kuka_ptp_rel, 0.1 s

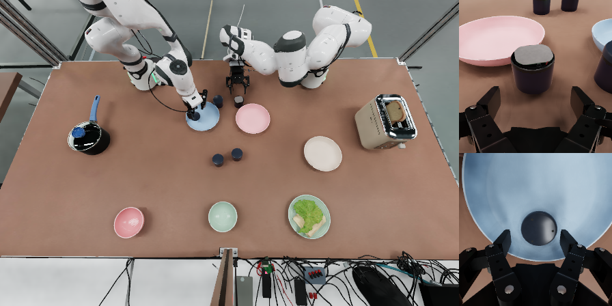R joints 47 9 5 -151 1 158 -33, 251 -194 39, -3 -2 -100, 99 -10 -3, 73. L joints -38 84 -70 -125 118 46 -159, 116 64 33, 92 3 -40, 2 -100 -1, 81. Camera 822 24 940, -33 -1 -94, 0 100 -1

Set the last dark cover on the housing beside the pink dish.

R: PTP_REL {A1 -0.03, A2 0.01, A3 0.03, A4 -0.01, A5 -0.07, A6 0.02, A7 0.01}
R: GRIP(72.2)
L: PTP_REL {A1 0.01, A2 0.05, A3 0.00, A4 0.01, A5 0.02, A6 0.02, A7 -0.01}
L: GRIP(81.1)
